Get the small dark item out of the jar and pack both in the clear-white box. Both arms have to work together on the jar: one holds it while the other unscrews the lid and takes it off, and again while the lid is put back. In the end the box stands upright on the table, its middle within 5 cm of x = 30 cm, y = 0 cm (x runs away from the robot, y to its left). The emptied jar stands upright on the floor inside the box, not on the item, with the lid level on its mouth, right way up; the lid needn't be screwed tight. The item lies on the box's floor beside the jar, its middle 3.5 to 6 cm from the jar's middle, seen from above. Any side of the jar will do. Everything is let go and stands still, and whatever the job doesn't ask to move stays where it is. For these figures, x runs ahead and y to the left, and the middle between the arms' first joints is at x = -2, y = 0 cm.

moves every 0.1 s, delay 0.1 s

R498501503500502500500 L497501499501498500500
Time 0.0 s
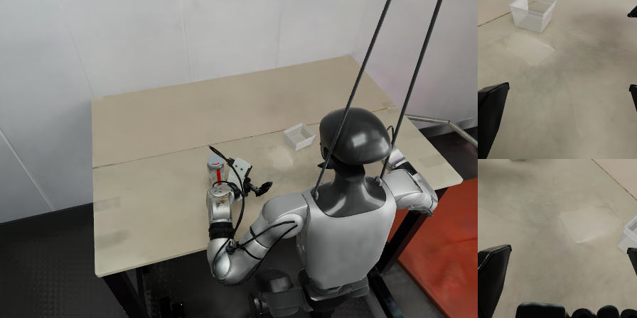C547 R557710447412542523520489597085e617696396 L511708423568528568573487433086e486699348

R496501507500505499500 L494502498502496500500
R492503515500511498491 L485503496504490500500
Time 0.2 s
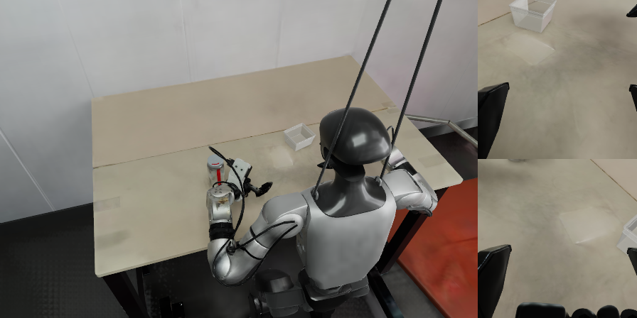C547 R557710448412542524522489597085e617696396 L511709423567528569573487433086e487699347

R488503521500516497491 L478504495506486501500
R484505528499521496486 L469505494509481501500
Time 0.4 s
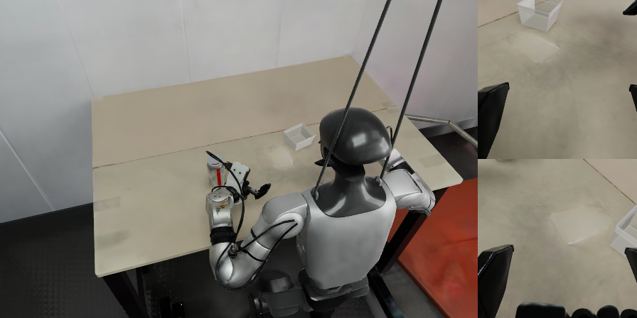C547 R556710451415542531529489595079e616697397 L509710422563526573577487438086e489700345

R483507533499525494490 L464505494511478501500
R482509535499527493485 L460506496511476501500
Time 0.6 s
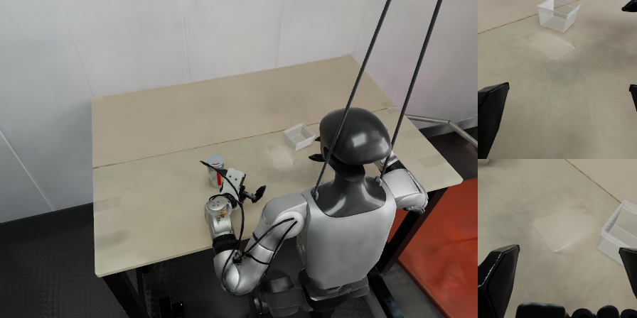C547 R552711456420544541541488591071e612699400 L504711421554521581584490447086e493701341

R483511535499528493489 L459507498511476502500
R485511535498528493485 L458508503510476502500
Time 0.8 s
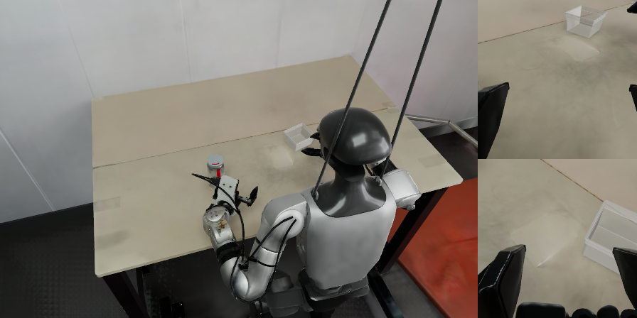C547 R548711462429546553554487583061e605701404 L497712421541515590591493459086e498703338

R487512536498529492489 L458509505510475502500
R489511532499526492487 L462508507508478501500
